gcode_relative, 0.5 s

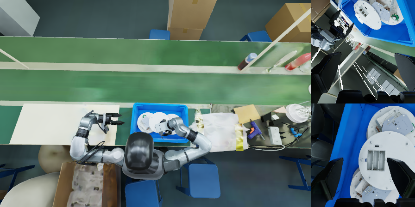R 182 -90 153, -13 45 -88, 96 27 0, 66. L 222 166 230, 14 -88 -46, 64 43 -63, 82. Camera 50 -43 1041, 33 0 -94, 6 -100 2

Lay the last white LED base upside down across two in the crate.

T1 G91 G1 X0.3 Y0.2 Z1.5 A-0.2 B-0.3 C0.1 S81.8
T2 G91 G1 X0.0 Y0.0 Z0.0 A0.0 B0.0 C0.0 S81.8
